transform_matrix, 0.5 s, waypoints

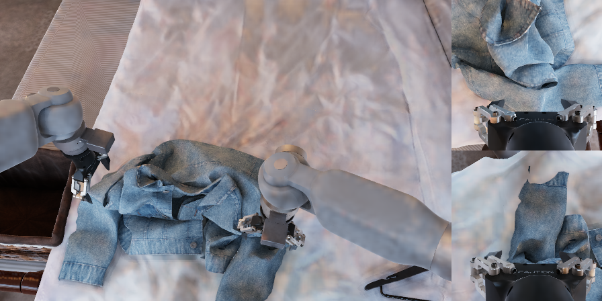R 465 -45 130, 0 2 -100, 2 100 2, 101. L 517 401 133, 2 -1 -100, -100 2 -2, 101. Camera 108 -31 990, 56 14 -81, 24 -97 0
right matrix: -1.000 0.019 0.004 0.465 0.019 1.000 0.018 -0.045 -0.004 0.018 -1.000 0.130; gripper: 0.101
left matrix: -0.020 -1.000 0.015 0.517 -1.000 0.020 -0.007 0.401 0.007 -0.015 -1.000 0.133; gripper: 0.101

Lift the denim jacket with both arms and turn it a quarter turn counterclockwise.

right matrix: -1.000 0.019 -0.006 0.463 0.019 1.000 0.001 -0.048 0.006 0.000 -1.000 0.033
left matrix: -0.017 -1.000 0.000 0.513 -1.000 0.017 0.004 0.400 -0.004 0.000 -1.000 0.035
